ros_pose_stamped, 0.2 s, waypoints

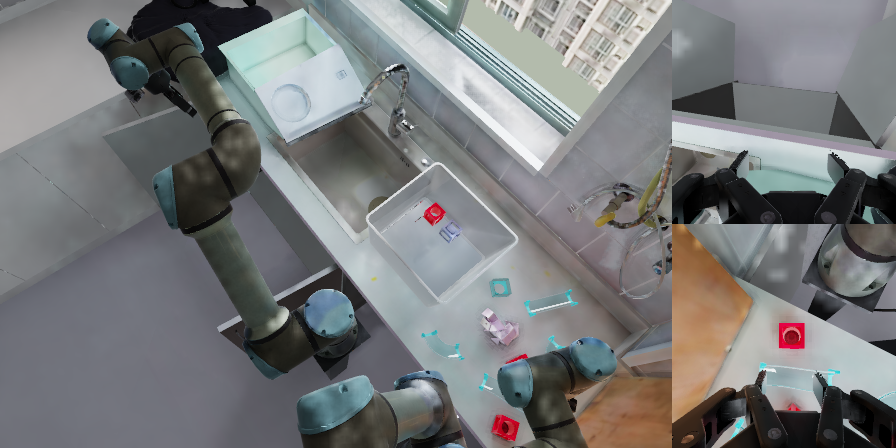R 259 -225 832, -13 -14 -98, -45 89 -7, 57. L 36 976 898, 33 -18 -93, -5 98 -20, 88. Camera -132 8 1928, 26 34 -91, 80 -60 0
right_pose: {position: {x: 0.2592, y: -0.2254, z: 0.8316}, orientation: {x: 0.228, y: -0.969, z: 0.053, w: 0.078}}
right_gripper: {position: 0.0575}
left_pose: {position: {x: 0.0363, y: 0.9761, z: 0.8980}, orientation: {x: -0.042, y: 0.981, z: -0.097, w: 0.163}}
left_gripper: {position: 0.0876}

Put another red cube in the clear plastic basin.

right_pose: {position: {x: 0.2234, y: -0.2395, z: 0.8127}, orientation: {x: 0.238, y: -0.966, z: 0.030, w: 0.098}}
right_gripper: {position: 0.0568}
left_pose: {position: {x: 0.0363, y: 0.9761, z: 0.8982}, orientation: {x: -0.042, y: 0.981, z: -0.097, w: 0.164}}
